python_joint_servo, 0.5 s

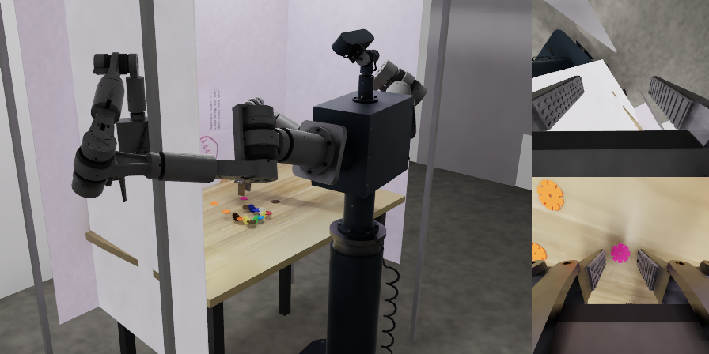R joints -48 93 99 -79 12 113 3, 550 -238 36, 8 1 -100, 19 -98 0, 43. L joints 21 13 -56 -106 70 -111 -8, 278 505 311, 1 0 -100, 66 75 0, 81. Camera -717 1386 840, 55 -76 -34, -81 -58 0
right.servo_j([-0.840, 1.621, 1.734, -1.386, 0.203, 1.967, 0.053])
right.gripper.move(0.043)
left.servo_j([0.364, 0.234, -0.972, -1.843, 1.221, -1.941, -0.137])
left.gripper.move(0.081)

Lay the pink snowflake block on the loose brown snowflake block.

right.servo_j([-0.838, 1.627, 1.731, -1.357, 0.198, 1.939, 0.049])
right.gripper.move(0.044)
